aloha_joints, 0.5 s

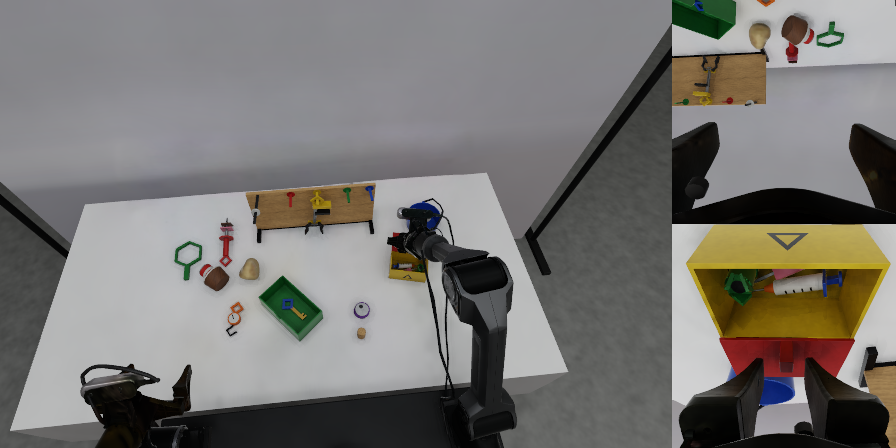R joints 3 124 -68 -38 17 54, 468 -272 82, 48 -12 -87, 23 97 -1, 32. L joints -4 -2 -27 -1 63 4, 110 295 303, 86 -8 -50, 9 100 1, 99. Camera -89 -33 1042, 56 -3 -83, -8 -100 -2
[-0.068, -0.039, -0.466, -0.026, 1.102, 0.065, 1.00, 0.048, 2.159, -1.195, -0.658, 0.293, 0.936, 0.33]

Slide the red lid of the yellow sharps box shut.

[-0.068, -0.039, -0.466, -0.026, 1.102, 0.065, 1.00, 0.048, 2.171, -1.195, -0.664, 0.275, 0.947, 0.32]
